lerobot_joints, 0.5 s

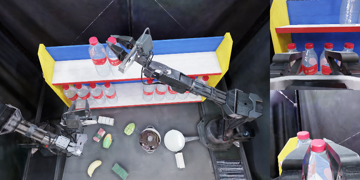R joints -19 4 -21 -82 16 77, 237 71 558, 55 81 21, 83 -56 1, 19. L joints -25 -11 43 74 112 -124, 114 247 286, 100 4 -1, 4 -100 -2, 45. Camera -169 -8 1038, 41 0 -91, -3 -100 -1
{"right_j1.pos": -18.5, "right_j2.pos": 4.5, "right_j3.pos": -20.7, "right_j4.pos": -81.9, "right_j5.pos": 15.5, "right_j6.pos": 77.5, "right_grip.pos": 29, "left_j1.pos": -24.9, "left_j2.pos": -11.4, "left_j3.pos": 42.7, "left_j4.pos": 74.3, "left_j5.pos": 112.4, "left_j6.pos": -123.8, "left_grip.pos": 70}

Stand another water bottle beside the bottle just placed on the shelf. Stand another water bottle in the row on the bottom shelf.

{"right_j1.pos": -18.4, "right_j2.pos": 4.0, "right_j3.pos": -26.5, "right_j4.pos": -68.2, "right_j5.pos": 16.0, "right_j6.pos": 63.3, "right_grip.pos": 0, "left_j1.pos": -24.9, "left_j2.pos": -11.4, "left_j3.pos": 42.7, "left_j4.pos": 74.3, "left_j5.pos": 112.4, "left_j6.pos": -123.8, "left_grip.pos": 71}
